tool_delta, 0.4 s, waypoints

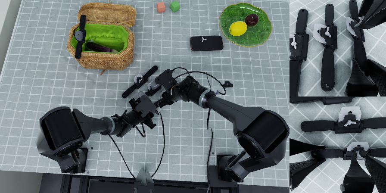R 103 835 265, -14 97 20, 78 -2 63, 22. L 32 864 217, 53 72 45, 64 0 -77, 24. Camera 878, 0 95 30, 100 0 0

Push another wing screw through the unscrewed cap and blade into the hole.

R499500502500499500494 L500500500500500499477
